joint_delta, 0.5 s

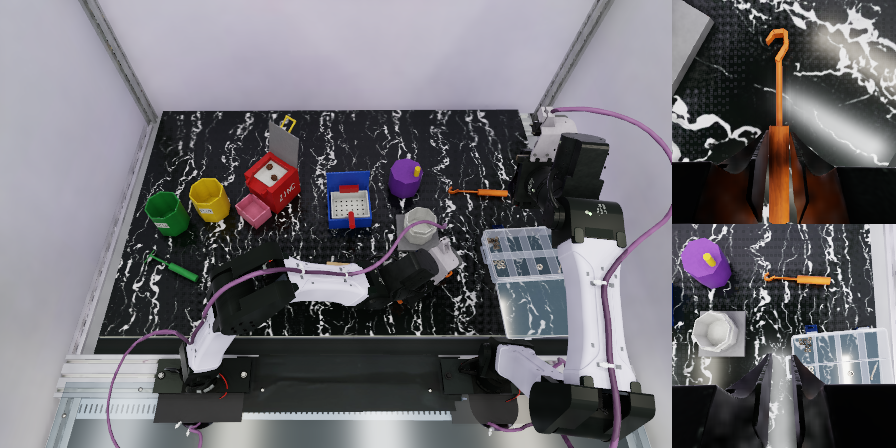R joints -7 62 73 -47 -6 -3, 296 -327 288, 81 0 -58, 1 -100 0, 11. L joints -71 119 76 -1 -9 -6, 193 -175 35, 38 -63 -68, -87 -50 -2, 16. Camera -176 11 952, 51 1 -86, 0 -100 -1

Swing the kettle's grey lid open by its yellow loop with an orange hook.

R500500500500500500499 L504508488521507497484
